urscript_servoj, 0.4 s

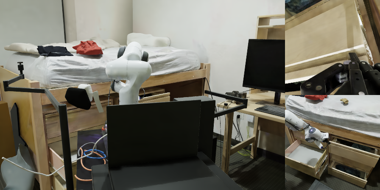R joints -21 66 15 -87 18 189 -37, 786 -151 -450, 60 -2 -80, 5 100 1, 0. Camera -1263 260 133, 94 -25 -24, -26 -97 0
servoj([-0.3678, 1.1533, 0.2579, -1.5179, 0.3129, 3.3074, -0.6375])
rq_move(254)

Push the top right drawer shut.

servoj([-0.4152, 1.4645, 0.4691, -1.1095, 0.1158, 3.3207, -0.7547])
rq_move(255)
